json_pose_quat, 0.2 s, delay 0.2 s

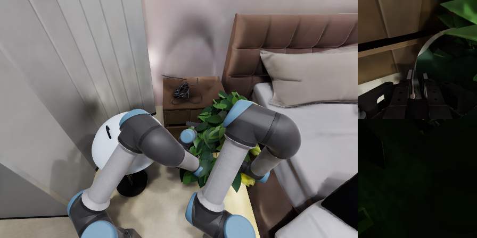R 555 -402 232, 59 -11 -80, -32 -94 -11, 13. L 633 -177 233, 63 -28 -73, -32 -94 10, 13. Camera -105 -23 1187, 68 -3 -73, -4 -100 0
{"right": {"position": [0.555, -0.402, 0.232], "rotation": [0.001, 0.933, -0.172, 0.316], "gripper": 0.013}, "left": {"position": [0.633, -0.177, 0.233], "rotation": [0.104, 0.919, -0.132, 0.356], "gripper": 0.013}}

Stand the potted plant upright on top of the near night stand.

{"right": {"position": [0.558, -0.402, 0.251], "rotation": [-0.005, 0.934, -0.163, 0.318], "gripper": 0.000}, "left": {"position": [0.630, -0.176, 0.254], "rotation": [0.101, 0.920, -0.123, 0.358], "gripper": 0.000}}
